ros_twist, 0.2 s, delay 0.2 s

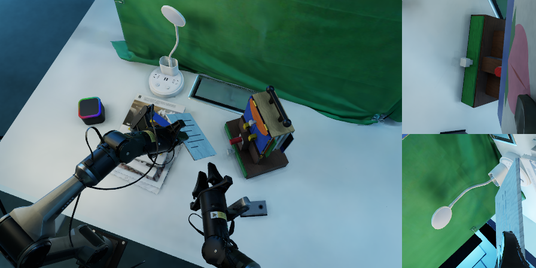R 277 55 222, 84 43 -33, -52 47 -71, 36. L 341 152 241, 59 -40 -70, 52 -47 71, 4. Camera 31 -19 1020, 39 15 -91, 35 -94 0

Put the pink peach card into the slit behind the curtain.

right_twist: {linear: {x: 0.000, y: 0.000, z: 0.000}, angular: {x: 0.00, y: 0.00, z: 0.00}}
right_gripper: {position: 0.036}
left_twist: {linear: {x: 0.002, y: -0.001, z: -0.005}, angular: {x: 0.00, y: 0.02, z: 0.02}}
left_gripper: {position: 0.000}
